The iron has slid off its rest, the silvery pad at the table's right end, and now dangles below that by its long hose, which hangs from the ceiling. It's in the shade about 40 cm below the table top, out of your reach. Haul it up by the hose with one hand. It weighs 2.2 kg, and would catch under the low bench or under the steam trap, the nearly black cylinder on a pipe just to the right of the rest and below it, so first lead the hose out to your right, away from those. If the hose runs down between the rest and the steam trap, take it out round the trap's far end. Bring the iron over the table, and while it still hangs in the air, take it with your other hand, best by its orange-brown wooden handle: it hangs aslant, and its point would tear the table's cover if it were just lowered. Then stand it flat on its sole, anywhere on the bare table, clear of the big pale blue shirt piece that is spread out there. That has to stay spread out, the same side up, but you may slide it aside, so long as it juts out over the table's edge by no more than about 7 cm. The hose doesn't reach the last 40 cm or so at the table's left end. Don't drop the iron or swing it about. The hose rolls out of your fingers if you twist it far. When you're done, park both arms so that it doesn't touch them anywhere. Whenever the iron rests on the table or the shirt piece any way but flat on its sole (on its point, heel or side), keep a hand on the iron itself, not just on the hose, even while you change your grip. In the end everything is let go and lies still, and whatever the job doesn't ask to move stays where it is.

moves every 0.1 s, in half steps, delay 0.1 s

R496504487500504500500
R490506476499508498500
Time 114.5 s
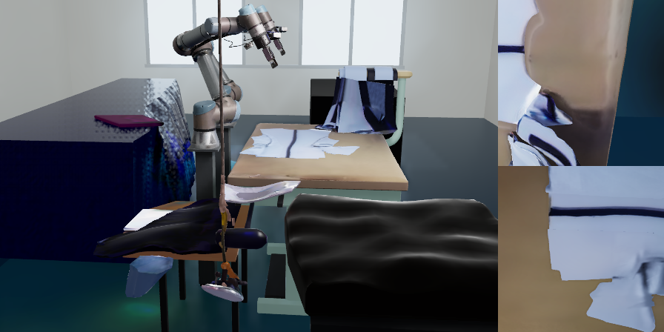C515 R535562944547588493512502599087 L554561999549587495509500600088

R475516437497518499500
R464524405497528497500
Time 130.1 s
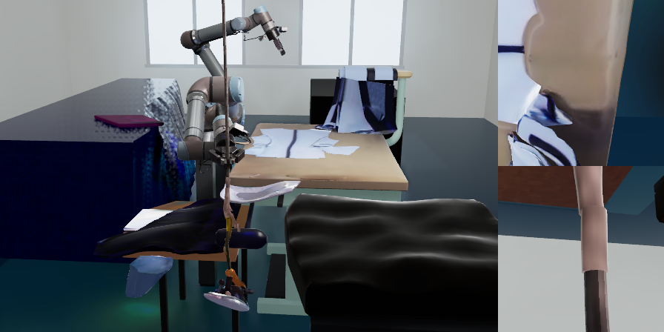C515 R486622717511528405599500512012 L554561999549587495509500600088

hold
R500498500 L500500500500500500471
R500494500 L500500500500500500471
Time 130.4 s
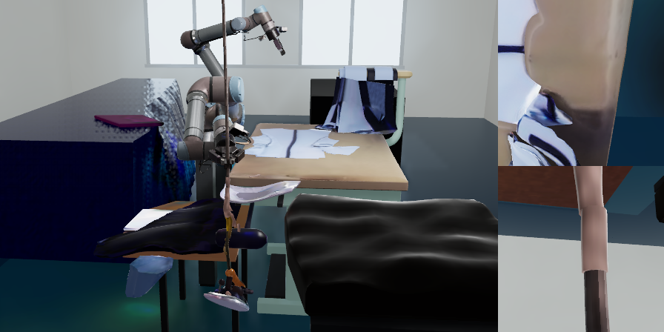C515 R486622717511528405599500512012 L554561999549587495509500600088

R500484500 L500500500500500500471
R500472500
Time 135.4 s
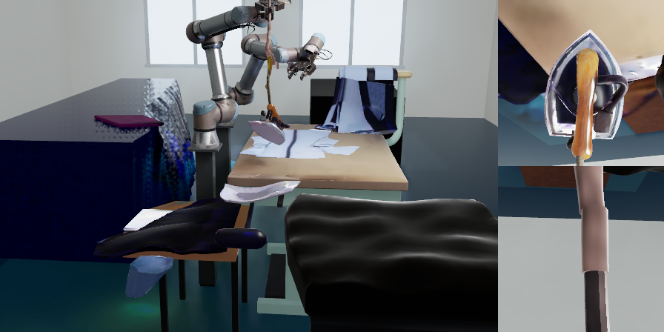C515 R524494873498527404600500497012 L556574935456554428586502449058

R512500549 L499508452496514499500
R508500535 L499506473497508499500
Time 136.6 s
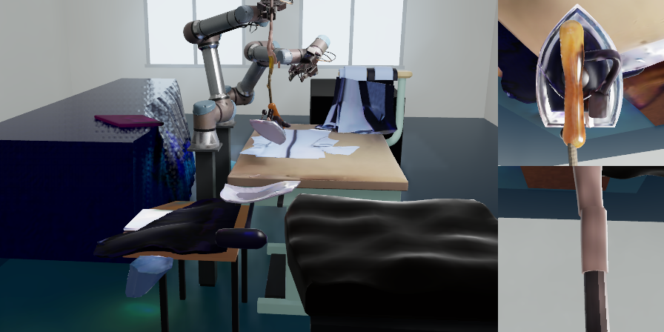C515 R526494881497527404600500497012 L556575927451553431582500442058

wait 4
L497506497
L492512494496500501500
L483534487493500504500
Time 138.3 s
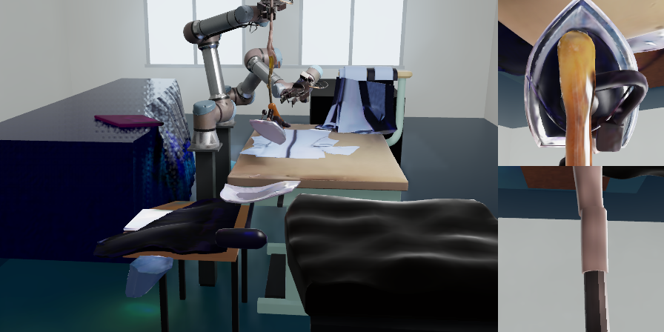C515 R526494881497527404600500497012 L545601916449536422583498445058

L439576424491500505500
L442558422495500504500
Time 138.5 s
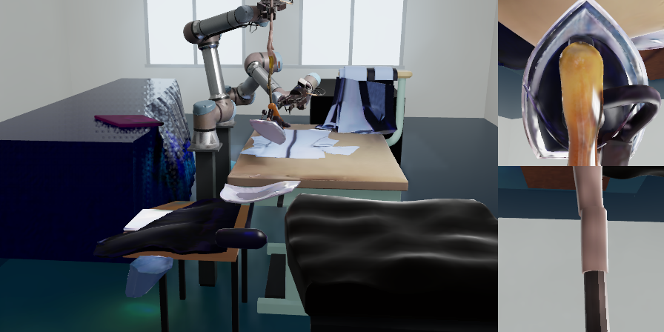C515 R526494881497527404600500497012 L541607912449533421584499445058

L446546421
L454534431
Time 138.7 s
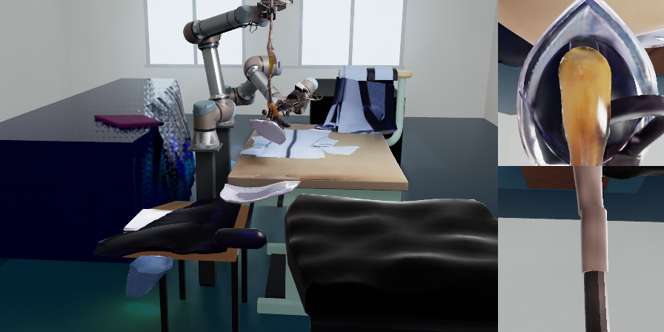C515 R526494881497527404600500497012 L538611907448531420584498445058

L461526439
L470518453
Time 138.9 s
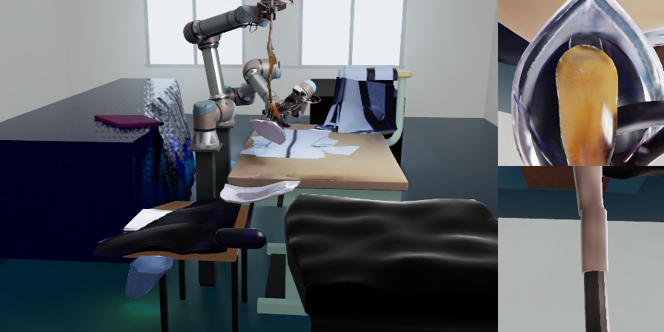C515 R526494881497527404600500497012 L535613903448531420584499445058

L478514465
L484508478
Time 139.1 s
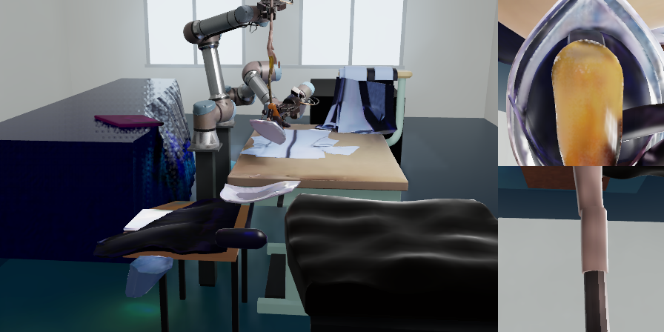C515 R526494881497527404600500497012 L533614900448531420584499445058

L491506486
L496502493
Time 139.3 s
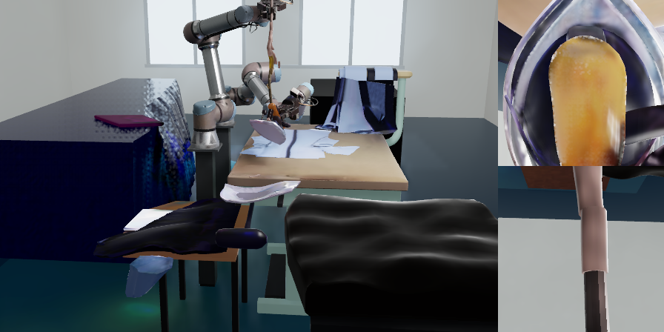C515 R526494881497527404600500497012 L532615898448531420584499445058

L499502496
hold
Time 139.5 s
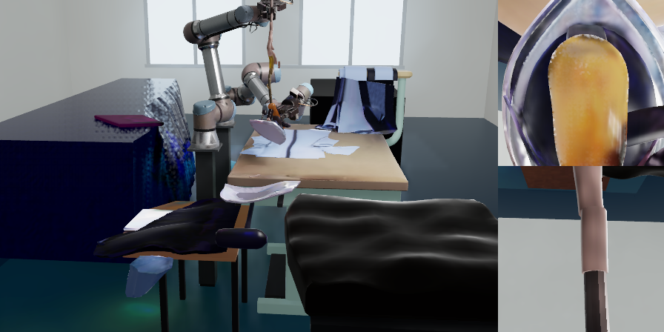C515 R526494881497527404600500497012 L531615898448531420584499445058

hold
hold
L500500500500500500460
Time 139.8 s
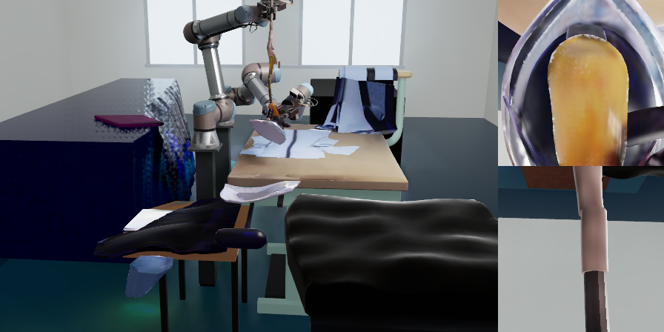C515 R526494881497527404600500497012 L531615898448531420584499445058

L500500500500500500460
L500500500500500500460
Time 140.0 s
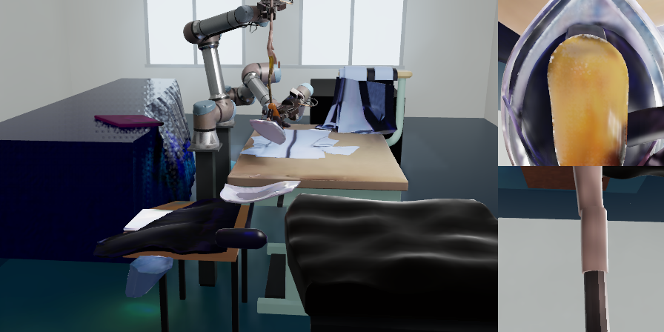C515 R526494881497527404600500497012 L531615898448531420584499445058

hold
L500500500500500500460
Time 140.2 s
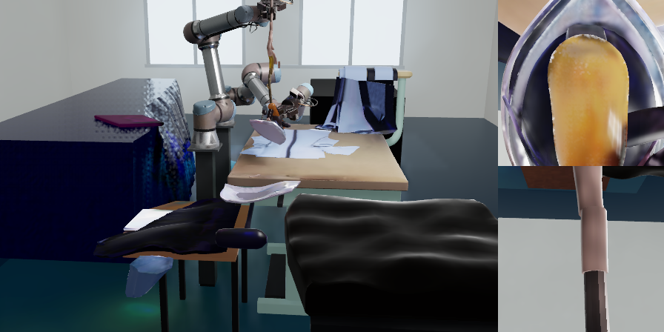C515 R526494881497527404600500497012 L531615898448531420584499445035

L500500500500500500473
L498500501500500500474
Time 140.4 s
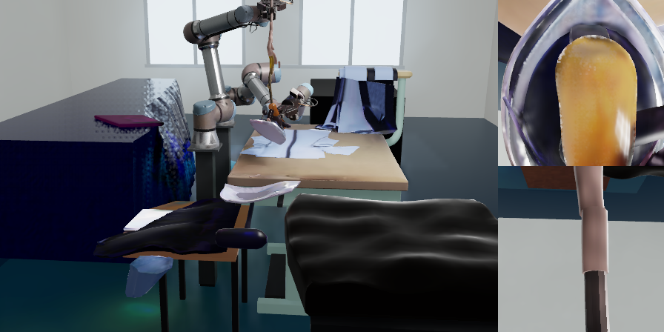C515 R526494881497527404600500497012 L531615898448531420584499445026

L498500501500500500474
hold
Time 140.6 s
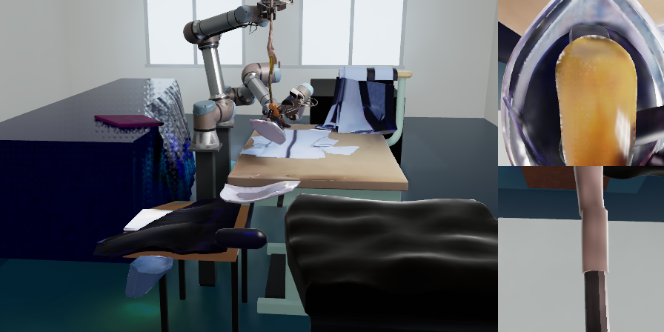C515 R526494881497527404600500497012 L531615898448531420584499445026

hold
hold
hold
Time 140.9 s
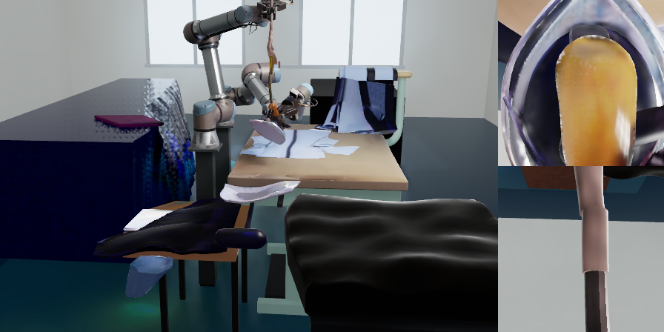C515 R526494881497527404600500497012 L531615898448531420584499445026

hold
hold
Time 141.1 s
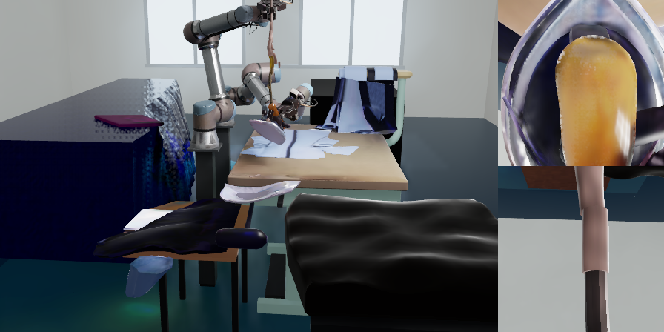C515 R526494881497527404600500497012 L531616898448531420584499445026

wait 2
R499504498 L499502498502500499490
R497508499 L497506499504500499490
R497518497 L496514495509500495490
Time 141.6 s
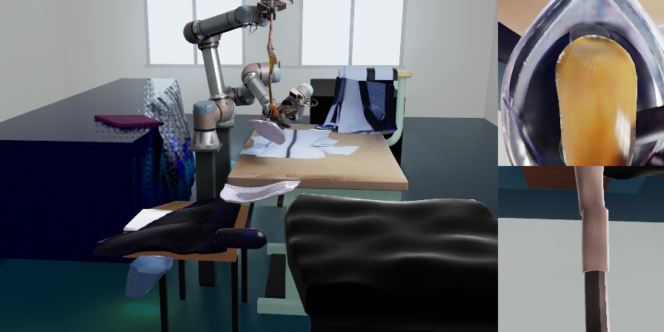C515 R526494881497527404600500497012 L531615898448531420584499445026

R495530497 L496520493512500492490
R492546494 L494530489519500487490
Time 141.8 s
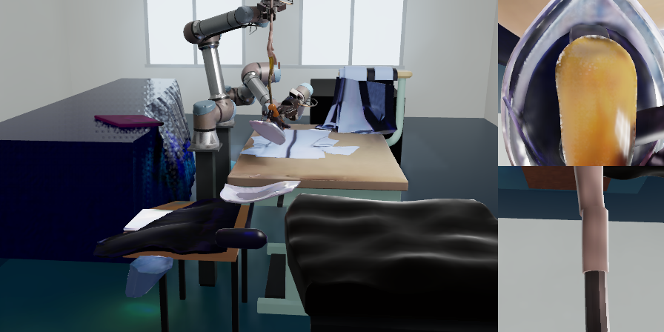C515 R526495881497527404600500497012 L531616897448532421584499445026

R489560493 L496536487526500483490
R487574492 L492544484531502479490
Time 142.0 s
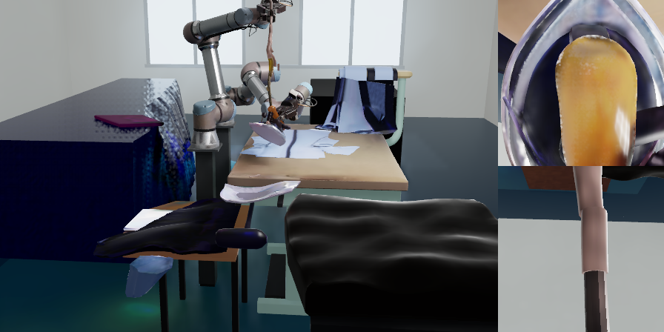C515 R526497881497527404600500497012 L531618897449536422584499445026

R486586490 L492550482536502475490
R486596490 L492552482538502475490
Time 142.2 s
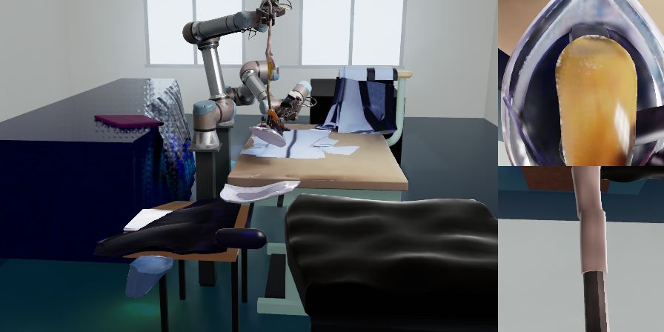C515 R525501880497527404600500497012 L531621896451544425584500445026

R486602490 L491550480540502474490
R486606490 L491550480540502474490
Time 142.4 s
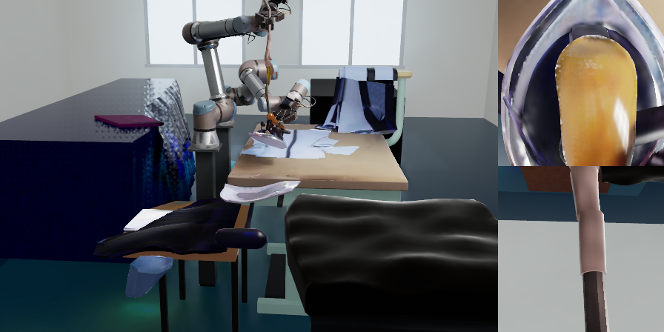C515 R524507880497527404600500496012 L530625895453552429584500445026

R487610492 L491548480542502473490
R487612492 L491548478539502472490
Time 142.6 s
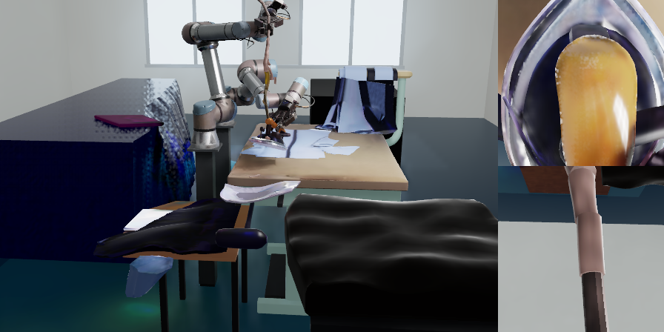C515 R523513879497527404600500496012 L530629894456561434584501445026

R489614493 L492554477540500474490
R492612494 L493556479536500475490
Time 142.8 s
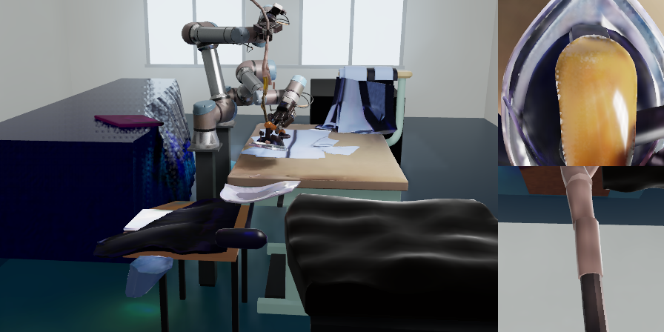C515 R522519878497527404600500496012 L529632892460569440583501445026

R492610496 L494554481533500478490
R495604497 L495554485525502481490
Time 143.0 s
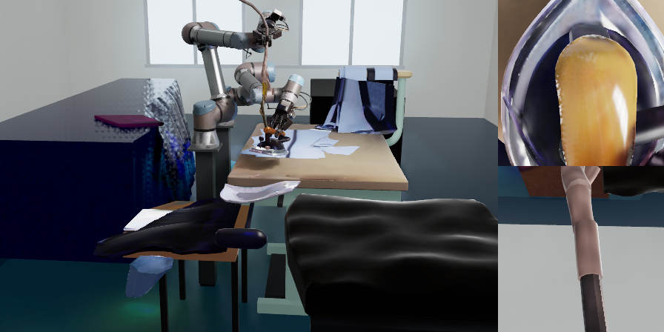C515 R521525878497527404600499496012 L529636891463576446584501445026

R497598497 L496554487520502485490
R499586498 L497550491513502489490
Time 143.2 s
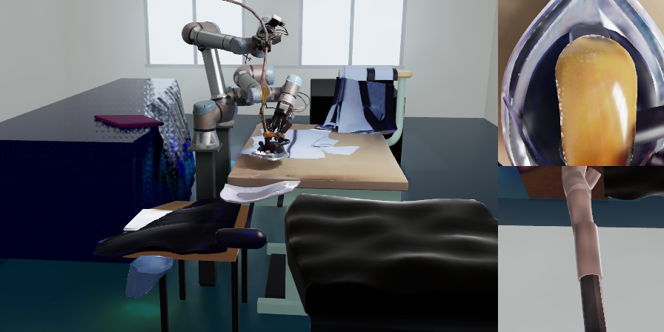C515 R521531878497527404600499496012 L528640890467581451584501445026

R499576498 L497548492508500493490
R502562499 L498538494
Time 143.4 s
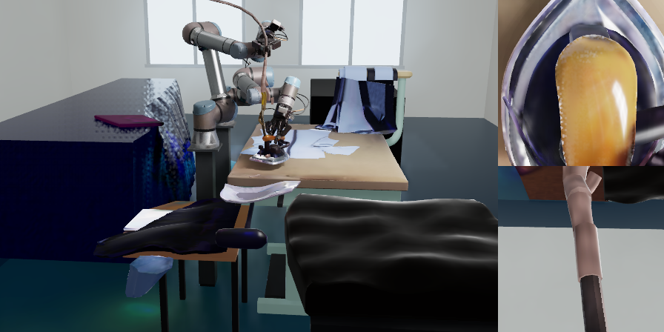C515 R521536878497527404600499496012 L528643890469583454583501445026

R502552499 L498530494
R502542499 L498524494
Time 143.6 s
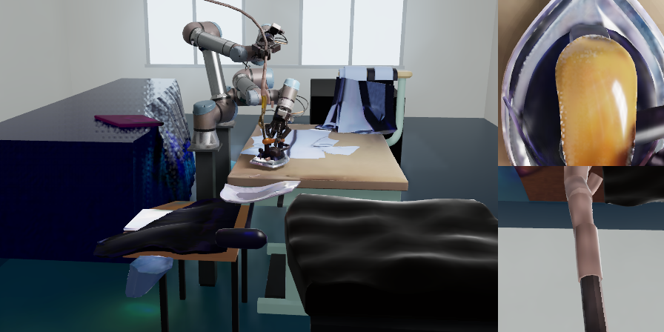C515 R520540878497527404600499496012 L528646890469584456584501445026

R502538499 L498522494
R502534499 L499522496
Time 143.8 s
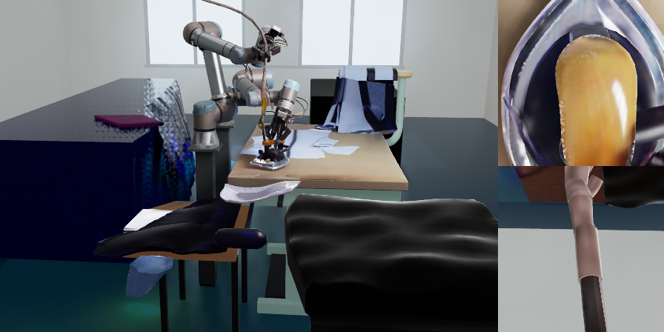C515 R520542878497527404600499496012 L528648890470584456584501445026

R502534499 L499520496
R504528499 L499514496
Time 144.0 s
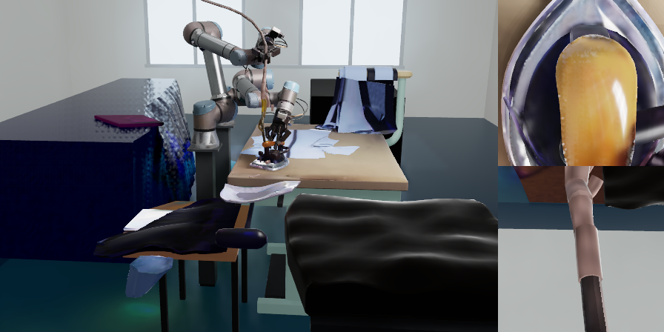C515 R520543878497527404600499496012 L528649890470584456584501445026

R504522499 L499510496
R504516499 L499508498
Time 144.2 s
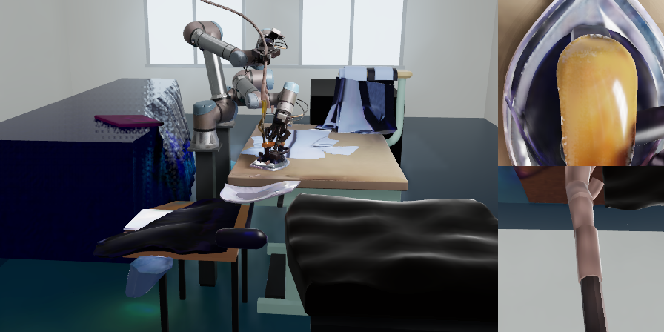C515 R520545878497527404600499496012 L528650890470584455584501445026

R504512499 L499508498
R503510501 L499506498
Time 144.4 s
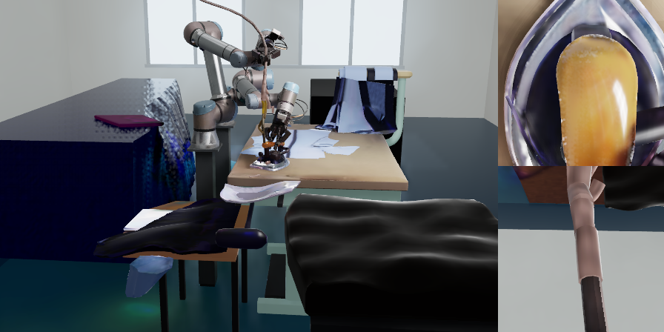C515 R520545878497527404600499496012 L528650889470584455584501445026

R503510501 L500506500
R503506501 L500506500
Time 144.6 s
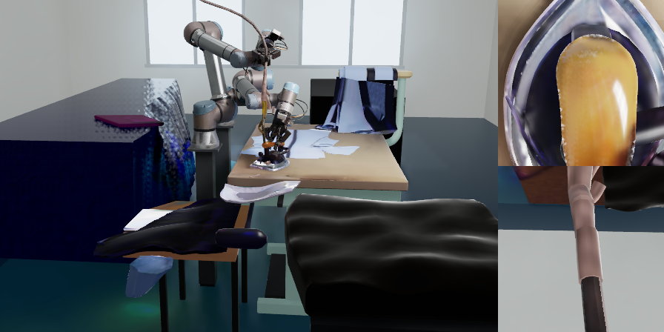C515 R521546878497527404600500497012 L528650889470584455584500445026

R502504499 L500506500
L500506500
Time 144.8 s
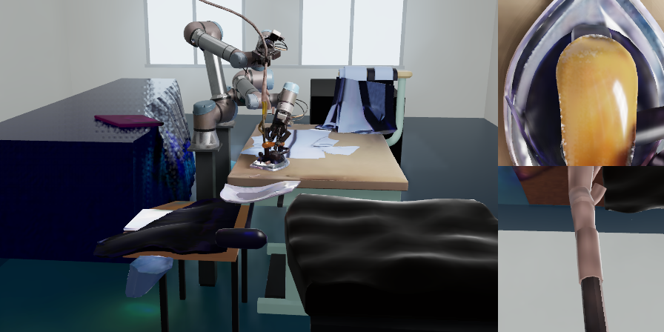C515 R521546878497527404600500497012 L528650889470584455584500445026

L500506500
L501506502
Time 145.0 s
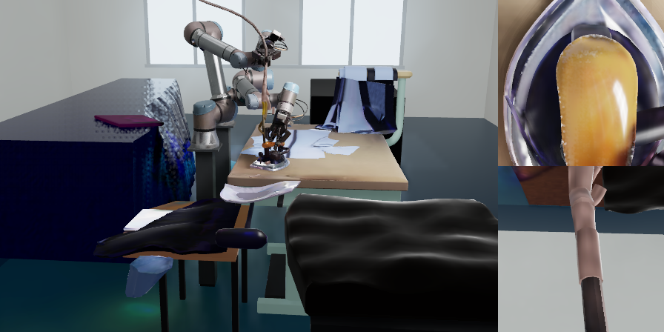C515 R521547878497527404600500497012 L528650889470584455584500445026

L501506502
L501506502
L501506502
R500498506500500500540 L500502500500500500535
R500496513500500500540 L498500501500500500535
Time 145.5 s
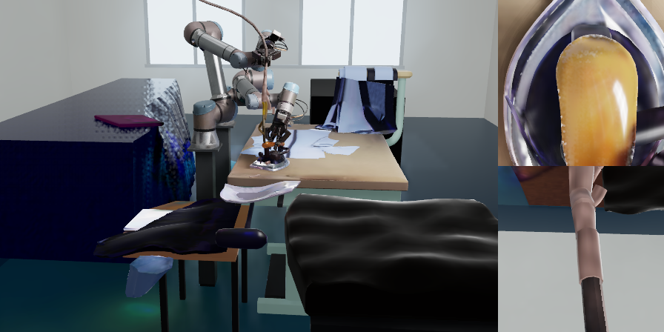C515 R521547878497527404600500497012 L528650889470584455584500445026

R500492532500500500540 L501494504500500500535
R501486548500500500540 L503488508500500500535
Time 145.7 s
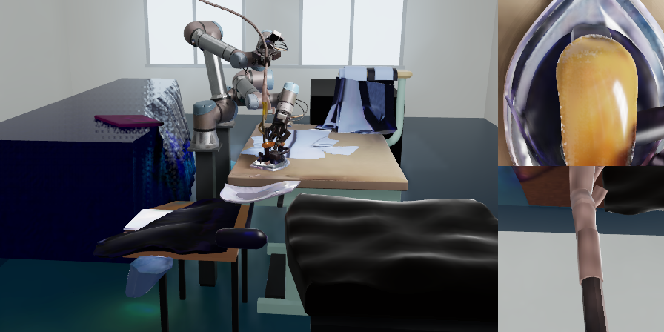C515 R521547878497527404600500497014 L528650889470584454584500445030

R501476573500500500540 L509468516500500500527
R503466592500498500529 L516446524500500500510
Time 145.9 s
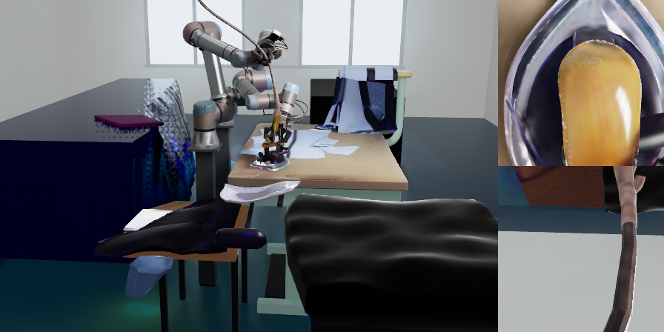C515 R521546881497527404600500497039 L528650890470584455584501445056

R506446606500494500514 L528420539
R506428614500490500509 L534404552
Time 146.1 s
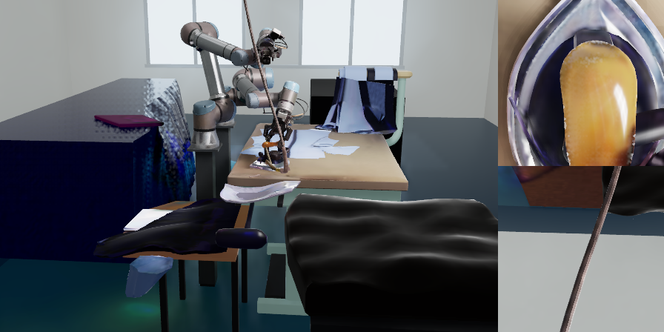C515 R521544886497528404600501497053 L529648891470584455584500445061

R509410615499484498508 L544386568
R509398615499482498500 L552374580498500501500
